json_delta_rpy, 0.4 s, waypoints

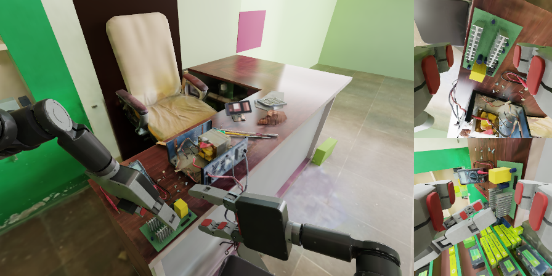R 445 27 112, 49 79 -37, -35 -21 -91, 106. L 429 152 85, 19 -23 -95, 46 88 -11, 106. Base. Camera 73 2 636, 82 0 -58, 0 -100 0

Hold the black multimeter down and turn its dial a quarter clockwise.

{"right": {"position": {"x": 7.1, "y": -10.5, "z": -0.8}, "rotation": {"roll": -11.7, "pitch": -8.6, "yaw": 10.0}}, "left": {"position": {"x": 3.0, "y": -0.9, "z": 18.7}, "rotation": {"roll": -3.0, "pitch": 5.2, "yaw": 15.3}}}
